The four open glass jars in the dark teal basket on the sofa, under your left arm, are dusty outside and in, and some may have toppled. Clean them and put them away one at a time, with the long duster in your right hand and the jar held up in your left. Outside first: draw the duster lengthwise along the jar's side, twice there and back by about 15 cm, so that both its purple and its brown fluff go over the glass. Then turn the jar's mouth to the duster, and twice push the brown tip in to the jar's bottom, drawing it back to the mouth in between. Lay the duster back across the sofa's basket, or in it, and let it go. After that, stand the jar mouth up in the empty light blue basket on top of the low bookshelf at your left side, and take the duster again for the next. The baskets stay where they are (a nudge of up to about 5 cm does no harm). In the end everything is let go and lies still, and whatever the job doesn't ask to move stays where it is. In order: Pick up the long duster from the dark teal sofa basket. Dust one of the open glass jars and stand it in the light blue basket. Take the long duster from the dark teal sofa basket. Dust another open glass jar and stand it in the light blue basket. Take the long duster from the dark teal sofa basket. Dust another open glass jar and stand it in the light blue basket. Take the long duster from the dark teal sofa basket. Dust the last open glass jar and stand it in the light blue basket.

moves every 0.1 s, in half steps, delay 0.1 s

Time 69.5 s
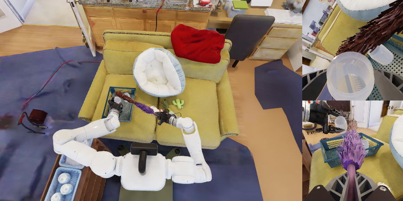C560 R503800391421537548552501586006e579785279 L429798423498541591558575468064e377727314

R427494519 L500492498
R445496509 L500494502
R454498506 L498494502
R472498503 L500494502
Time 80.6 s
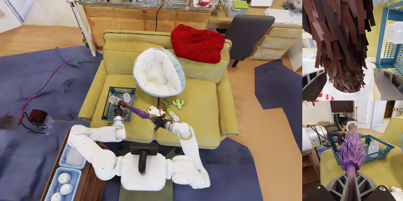C560 R497797379419537547550500586005e577786269 L429798422486500599500600500064e389743328

R498498504 L506498501
R498498504 L506498501
R498498504 L506498501
L506498499
L506498499
L506498499
L506498499
R515498493 L506498499
R531498483 L506498499
R561500464
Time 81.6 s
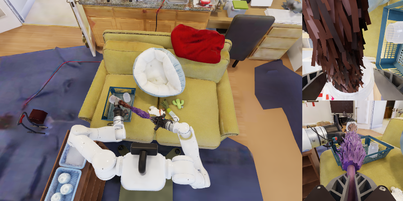C560 R498797378419536547550500586005e578786268 L429798422486500599500600500064e389743328

R586502450
R607504438
R618506431 Le493510489
R590516448498496498496 L486498495497498494490e482504476
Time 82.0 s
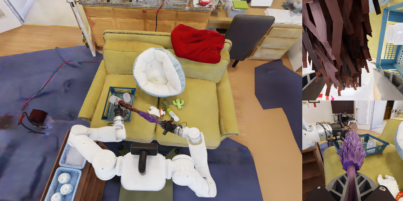C560 R516796368419535547550499587005e583780257 L430797423487500599500600500064e388743327

R557528467498492498496 L471498487495496486490
R524528482498488500496 L447488475493496472490
R509528493498490498496 L431480466490496461490
R473522517500490500496 L410472458490492453490
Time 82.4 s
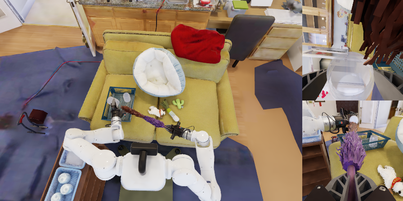C560 R526801362416536542544500590005e585776253 L423797419486507599516599496064e382740319

R443518533500490500496 L403468453489492449490
R429516541500490500496 L399468445487492449490
R429514541502492500496 L394470439485492449490
R428514543502492500496 L393472428485494449490
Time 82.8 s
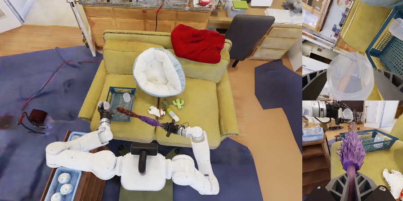C560 R515805368414536536539500592005e585779263 L405793408487523596551585487064e372728293

R428514543500492500496 L390474418486496453490
R411518554500490500496 L393486403482498459490e534430346
R391524564500486502496 L398492397481500466490e545426379
R382530567500486502496 L403508388480504474490
